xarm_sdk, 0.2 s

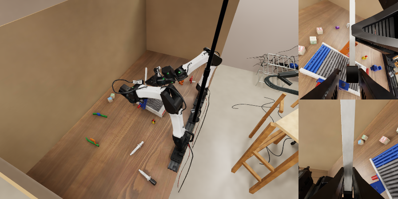R 366 -1 253, 92 22 -34, -16 -57 -81, 14. L 354 55 213, 2 -89 -45, -91 -20 36, 29. Camera -65 832 1046, 31 -62 -72, -90 -44 0
right.set_servo_cartesian([365.7, -0.6, 253.3, -112.5, -29.0, -65.4])
right.set_gripper_position(129)
left.set_servo_cartesian([354.5, 54.9, 213.4, 141.5, -55.0, -44.7])
left.set_gripper_position(268)

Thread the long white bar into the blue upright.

right.set_servo_cartesian([365.8, -0.6, 253.2, -112.5, -29.0, -65.4])
right.set_gripper_position(0)
left.set_servo_cartesian([353.8, 56.0, 220.5, 144.1, -55.6, -46.9])
left.set_gripper_position(261)
